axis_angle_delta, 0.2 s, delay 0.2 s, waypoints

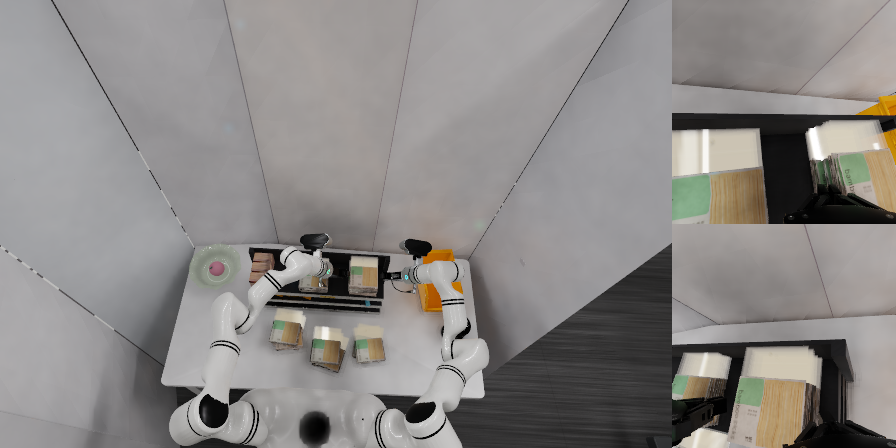R 496 -193 218, 32 41 -85, 13 -91 -39, 0. L 499 -48 217, 30 -42 -85, -16 -91 39, 0. Camera -99 -35 1416, 56 2 -83, 5 -100 1

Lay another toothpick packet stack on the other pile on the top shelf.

right position: -4.7 4.0 2.5; rotation: -0.89 0.15 -0.43 0.2
left position: -4.5 4.0 2.4; rotation: 0.39 0.11 0.92 0.4
